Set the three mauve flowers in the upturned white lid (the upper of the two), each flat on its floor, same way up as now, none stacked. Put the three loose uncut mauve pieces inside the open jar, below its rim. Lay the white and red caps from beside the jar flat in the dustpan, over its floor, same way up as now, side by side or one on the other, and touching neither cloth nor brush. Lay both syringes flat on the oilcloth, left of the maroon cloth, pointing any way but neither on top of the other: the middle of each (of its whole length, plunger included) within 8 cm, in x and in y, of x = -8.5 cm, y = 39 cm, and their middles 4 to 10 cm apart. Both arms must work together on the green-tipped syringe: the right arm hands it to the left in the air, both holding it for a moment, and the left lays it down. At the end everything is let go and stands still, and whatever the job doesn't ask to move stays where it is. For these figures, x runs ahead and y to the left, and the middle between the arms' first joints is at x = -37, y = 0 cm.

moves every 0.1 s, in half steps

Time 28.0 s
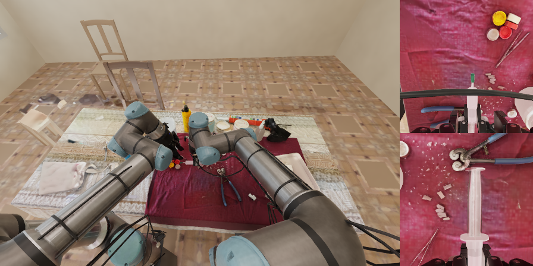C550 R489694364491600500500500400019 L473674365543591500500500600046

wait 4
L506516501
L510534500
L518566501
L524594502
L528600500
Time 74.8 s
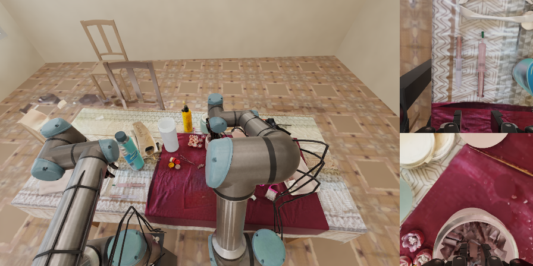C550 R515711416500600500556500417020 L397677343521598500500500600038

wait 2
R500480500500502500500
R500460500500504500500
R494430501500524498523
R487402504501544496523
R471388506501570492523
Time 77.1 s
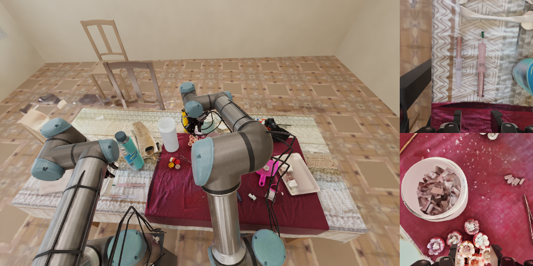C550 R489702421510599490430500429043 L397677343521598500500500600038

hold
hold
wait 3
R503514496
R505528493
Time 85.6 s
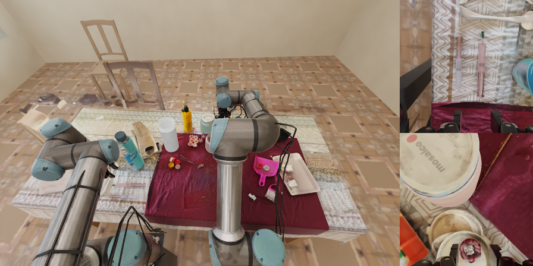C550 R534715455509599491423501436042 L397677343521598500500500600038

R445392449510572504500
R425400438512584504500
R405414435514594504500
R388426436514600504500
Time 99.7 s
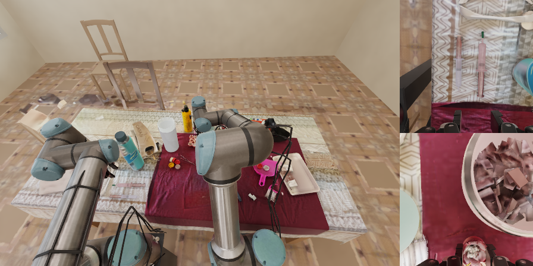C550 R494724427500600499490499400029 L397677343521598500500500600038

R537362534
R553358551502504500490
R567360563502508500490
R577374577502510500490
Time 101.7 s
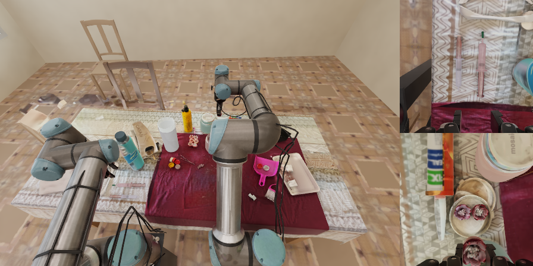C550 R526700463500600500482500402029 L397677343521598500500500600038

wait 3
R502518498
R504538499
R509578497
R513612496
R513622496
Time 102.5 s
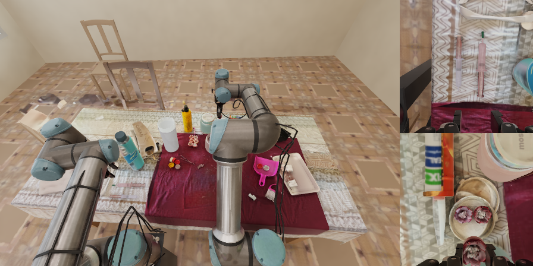C550 R526708463500600501482501402029 L397677343521598500500500600038

R510622498
R507602497
R503584496
R503564496
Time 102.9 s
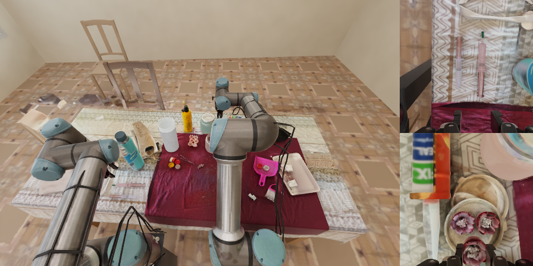C550 R527720463500600501482501402029 L397677343521598500500500600038

R501548496
R500532498
R500520498
R500512498
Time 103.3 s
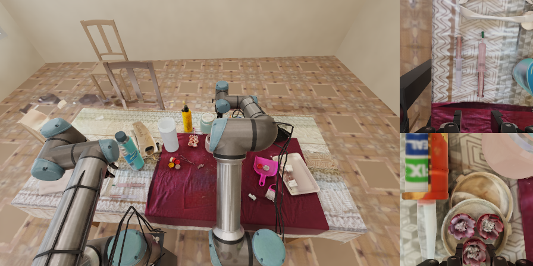C550 R527724463500600501482501402029 L397677343521598500500500600038

R500508498
R500506498500500500514
R500504498500502500508
R500502498500502500508
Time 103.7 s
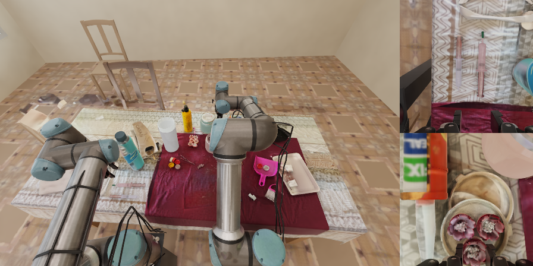C550 R527725463500600501482501402030 L397677343521598500500500600038

R500502498500502500508
R500500498500500500507
hold
hold
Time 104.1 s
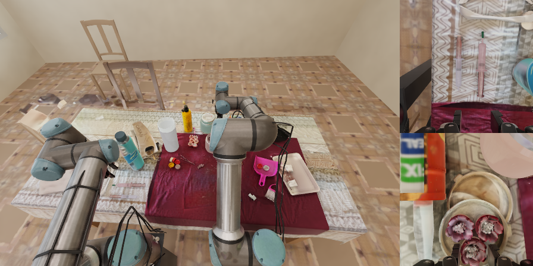C550 R527726462500600500482500402037 L397677343521598500500500600038

hold
R500496502
R500496502
R500496502
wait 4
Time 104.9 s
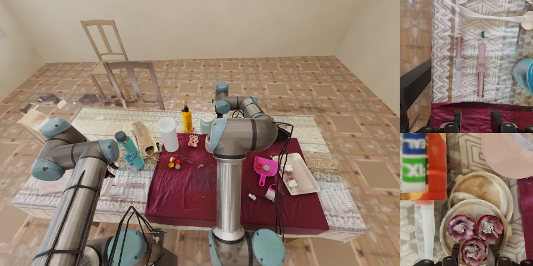C550 R527725462500600500482501402037 L397677343521598500500500600038

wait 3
R500486500
R500468498
R503442492500496500500
R506420487500494500500
R518398462500482500500
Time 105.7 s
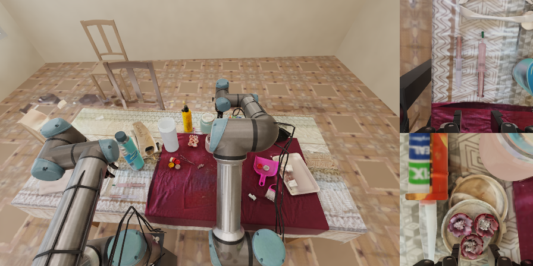C550 R528721462500600500483500401037 L397677343521598500500500600038

R529380442500472500500
R542368411500458500500
R552360389498448500500
R559358369498438500500
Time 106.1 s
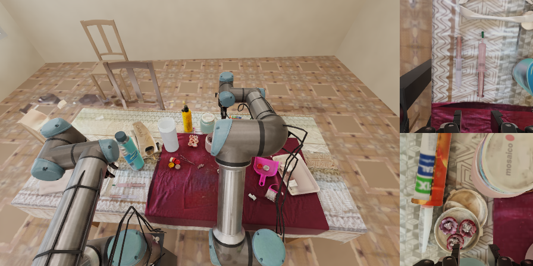C550 R532703453500600501499501400037 L397677343521598500500500600038

R562356358498432500500
R564360350498428500500
R562362346500428500500
R561364343500430500500
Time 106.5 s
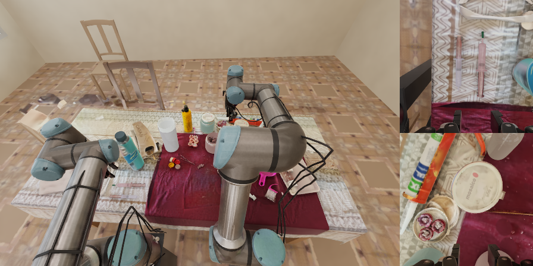C550 R540686436500600500528500404037 L397677343521598500500500600038

R561366343500434500500
R553380354500444500500
R547392366500454500500
R537416390500468500500
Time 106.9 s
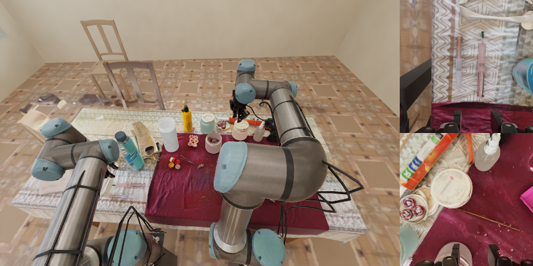C550 R546670418500600501550500413037 L397677343521598500500500600038

R530434412498480500500
R519458440498490500500
R512476463
R507488481
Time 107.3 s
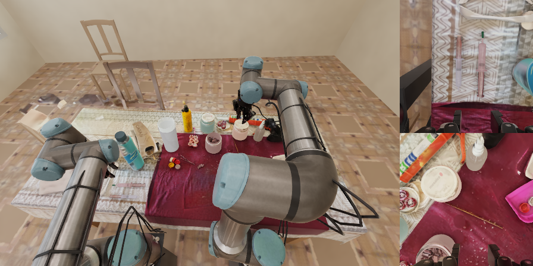C550 R549664410500600500555500417037 L397677343521598500500500600038

R504496490
R503500494
hold
hold
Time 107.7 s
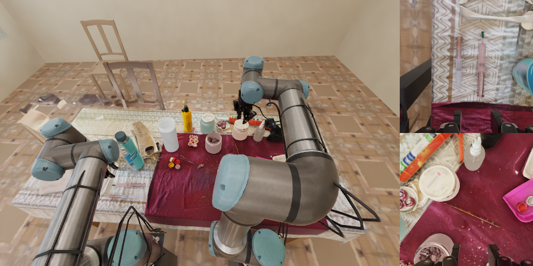C550 R549663409500600500556500417037 L397677343521598500500500600038

hold
hold
hold
hold
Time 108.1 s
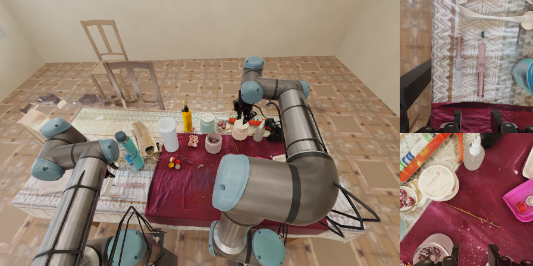C550 R550663409500600500556500417037 L397677343521598500500500600038

hold
hold
hold
hold
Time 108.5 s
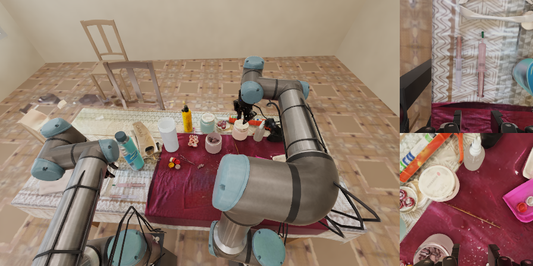C550 R550663409500600500555500417037 L397677343521598500500500600038

hold
hold
hold
hold
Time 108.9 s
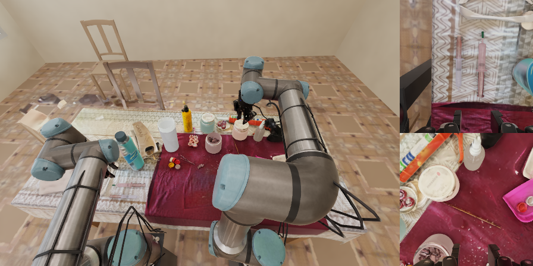C550 R550663409500600500555500417037 L397677343521598500500500600038

done
